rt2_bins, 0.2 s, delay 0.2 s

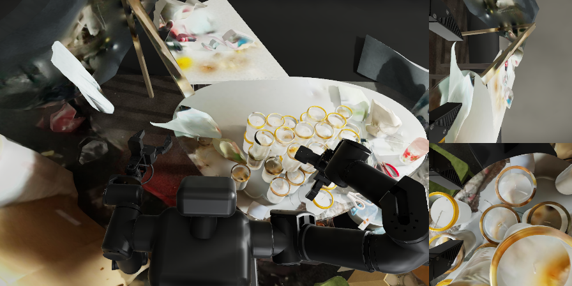R 247 -420 131, 0 0 -100, 85 -53 0, 93. L 479 235 159, 96 -14 -26, -14 -99 1, 108. Camera -168 -27 1103, 53 1 -85, 3 -100 1

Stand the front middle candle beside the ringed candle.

0 124 139 128 128 128 157 36 128 128 128 128 128 128 0
